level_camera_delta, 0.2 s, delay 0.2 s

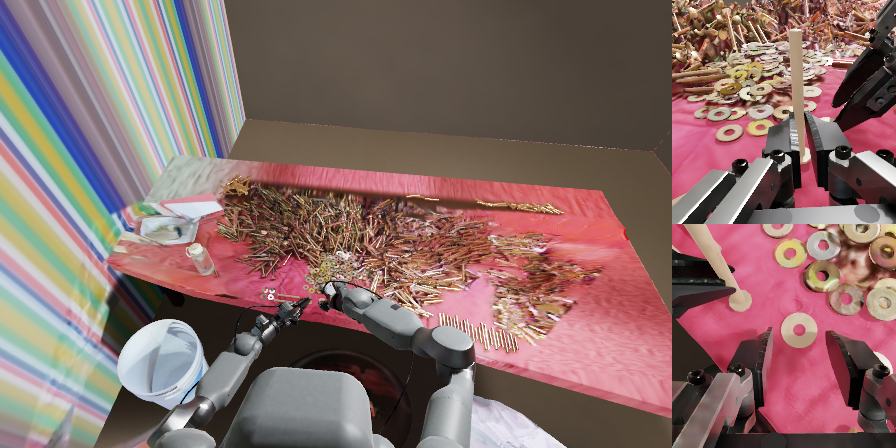R -13 1267 695, -35 82 46, 79 0 61, 38. L -71 1250 690, 67 20 72, 73 -1 -68, 7. Camera 1287, 2 76 65, 100 -3 0

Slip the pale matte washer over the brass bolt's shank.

R499500500500500500499 L502506498500501500493
